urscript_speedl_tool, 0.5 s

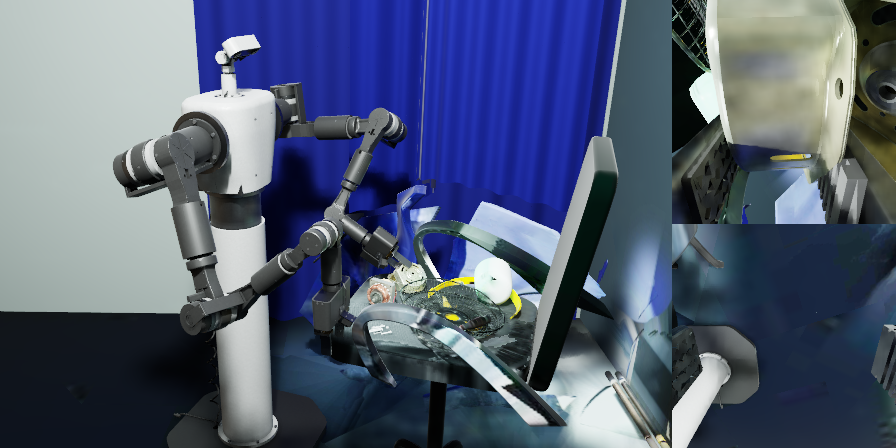R -7 783 1333, 2 100 0, -35 1 -94, 80. L 218 812 1833, 81 51 -31, -26 77 58, 31. Camera 884, 0 34 94, 100 0 0

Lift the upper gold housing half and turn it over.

speedl(in_tool([-0.002, 0.003, -0.002, 0.00, 0.00, 0.00]), a=5) # right
rq_move(0) # right
speedl(in_tool([0.003, -0.109, -0.023, 0.09, 0.04, 0.71]), a=5) # left
rq_move(255) # left
